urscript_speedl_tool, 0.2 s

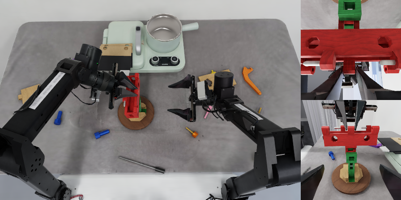R 79 710 333, -99 15 5, 5 1 100, 90. L -54 669 341, 82 57 -2, 1 2 100, 18. Camera 873, 0 91 42, 100 0 0

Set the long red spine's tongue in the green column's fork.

speedl(in_tool([0.000, 0.000, 0.000, 0.00, 0.00, 0.00]), a=5) # right
rq_move(0) # right
speedl(in_tool([0.032, 0.000, 0.022, -0.01, 0.00, 0.01]), a=5) # left
rq_move(221) # left
